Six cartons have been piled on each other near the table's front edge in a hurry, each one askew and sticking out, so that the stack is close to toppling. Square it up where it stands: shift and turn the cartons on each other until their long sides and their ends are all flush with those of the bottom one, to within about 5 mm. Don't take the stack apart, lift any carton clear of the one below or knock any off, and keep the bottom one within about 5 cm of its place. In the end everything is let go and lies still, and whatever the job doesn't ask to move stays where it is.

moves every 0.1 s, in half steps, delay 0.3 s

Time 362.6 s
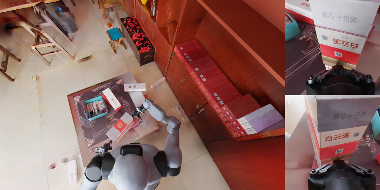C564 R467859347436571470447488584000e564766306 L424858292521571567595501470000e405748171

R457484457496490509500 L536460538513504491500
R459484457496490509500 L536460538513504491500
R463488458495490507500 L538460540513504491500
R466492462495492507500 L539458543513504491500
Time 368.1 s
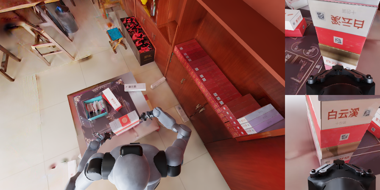C564 R486870349429571495482488598000e584770290 L425870316544571555577502437000e388765199

R534470520500500500518 L471472475498500500518
R540448527502500500540 L461452475500502500540
R538436527500500502535 L461440475500502500536
R531432525500500502540e531482492 L463438477500500500540
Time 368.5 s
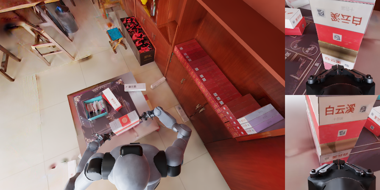C564 R490869351430571495482489598008e585769291 L423869313545571555577500437008e387763198

R527438521502500502540e527486491 L472442481500500500540
R512450512502500502538 L483456485500500500539
R509464506500500500523 L488466490500500500525
R501478504500498502509 L497482493500500498512
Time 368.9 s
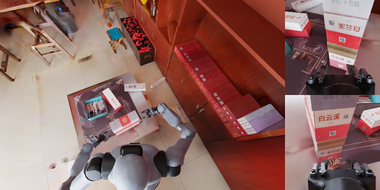C564 R498858356430571496482489598059e592764290 L415858309545571555577500436057e382753193

R498490502 L501494496
L504500497
hold
L504500497
